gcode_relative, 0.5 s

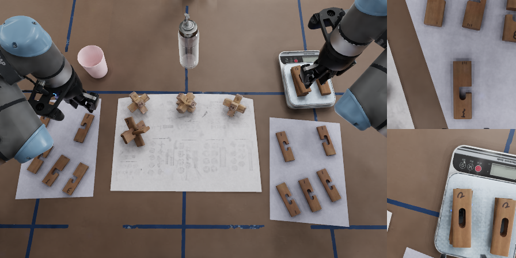R 573 -362 116, 0 0 -100, 25 -97 0, 42. L 520 280 66, 0 0 -100, 29 96 0, 46. Camera 182 -25 809, 34 -1 -94, 0 -100 1

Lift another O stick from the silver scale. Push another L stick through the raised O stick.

T1 G91 G1 X7.1 Y2.5 Z-12.4 A0.0 B0.0 C0.0 S41.6
T2 G91 G1 X-5.7 Y1.6 Z-17.0 A0.0 B0.0 C0.0 S46.2
